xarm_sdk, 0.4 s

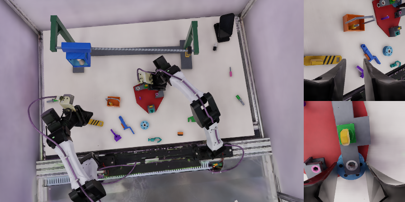R 384 -45 30, -1 50 -87, 100 -1 -1, 46. L 240 293 184, 62 -48 -61, -18 -86 48, 27. Camera 40 21 1391, 19 -3 -98, -10 -99 1
right.set_servo_cartesian([383.7, -45.2, 30.1, -179.3, -30.1, 89.2])
right.set_gripper_position(451)
left.set_servo_cartesian([239.9, 292.6, 183.8, 141.8, -38.6, 13.9])
left.set_gripper_position(266)

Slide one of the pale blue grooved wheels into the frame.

right.set_servo_cartesian([385.7, -42.5, 30.0, -179.5, -29.8, 89.5])
right.set_gripper_position(415)
left.set_servo_cartesian([239.8, 292.5, 183.7, 141.7, -38.6, 13.9])
left.set_gripper_position(271)
